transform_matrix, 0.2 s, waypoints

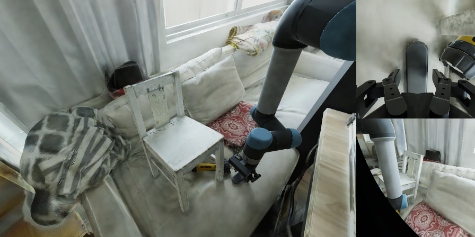R 231 441 92, 0 0 -100, 95 -32 0, 54. Camera 228 880 825, 48 -54 -69, -79 -61 -6
matrix: 0.325 0.946 -0.001 0.231 0.946 -0.325 0.005 0.441 0.004 -0.003 -1.000 0.092; gripper: 0.054

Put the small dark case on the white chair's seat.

matrix: 0.325 0.946 0.000 0.232 0.946 -0.325 0.004 0.441 0.004 -0.001 -1.000 0.092; gripper: 0.014
